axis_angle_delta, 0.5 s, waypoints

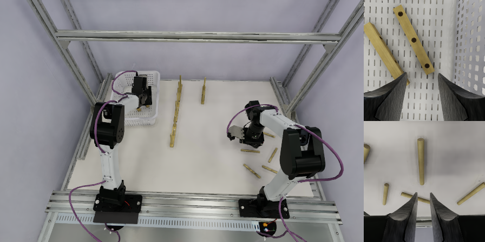R 278 -306 61, -2 0 -100, 100 -7 -2, 16. L 536 267 62, 73 10 -68, 10 -99 -4, 44. Camera -181 15 928, 56 3 -83, 4 -100 -1

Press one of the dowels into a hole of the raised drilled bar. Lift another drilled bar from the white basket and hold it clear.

right position: 0.0 0.0 0.0; rotation: -0.36 0.48 -0.80 0.3; gripper: 1.5
left position: 1.8 -0.2 -0.5; rotation: -0.07 -0.95 -0.30 5.6
